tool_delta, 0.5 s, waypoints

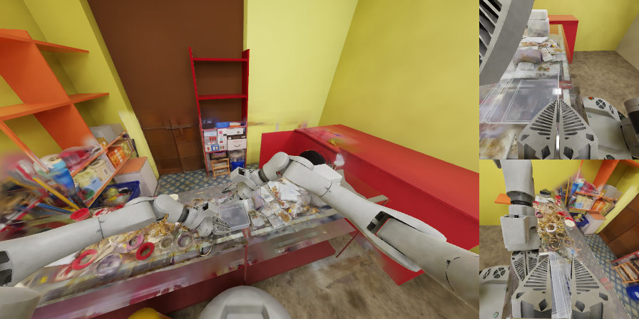R -79 511 448, -71 69 16, 1 -21 98, 53. L -53 641 364, 69 71 17, 23 1 -97, 2. Base. Camera 671, 0 54 84, 100 0 0

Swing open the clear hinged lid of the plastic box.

R474556476515491505481 L500500500500500501498 B500500499
